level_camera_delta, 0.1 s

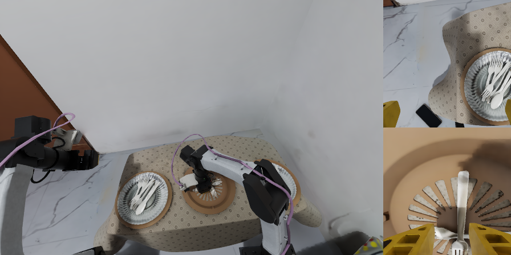R 35 740 323, 3 100 -3, -32 4 95, 30. L -403 492 305, -4 88 46, 100 1 8, 94. Camera 795, -1 73 69, 100 2 0

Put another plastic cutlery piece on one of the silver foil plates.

R497532509502499502499 L500500500500500500501
